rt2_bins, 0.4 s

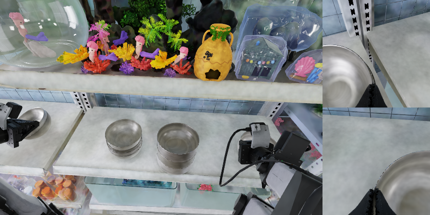R 245 -323 63, 83 -1 -56, -1 -100 0, 5. L 314 411 112, 77 -45 -45, -50 -87 1, 2. Camera -83 -4 555, 73 -5 -68, -5 -100 2

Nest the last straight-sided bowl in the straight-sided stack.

0 128 127 133 128 128 128 255 127 128 121 146 142 130 255
